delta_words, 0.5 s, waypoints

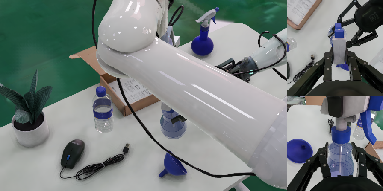R 76 933 836, -86 37 -34, -41 -12 91, 53. L 68 849 820, 15 97 20, 96 -9 -28, 26. Camera 1050, 0 72 70, 100 0 0

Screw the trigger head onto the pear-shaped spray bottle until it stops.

R left 3 up 5 away 1 tipleft 1 close 41 L right 2 down 3 tipaway 9 cw 57 tipleft 11 close 26
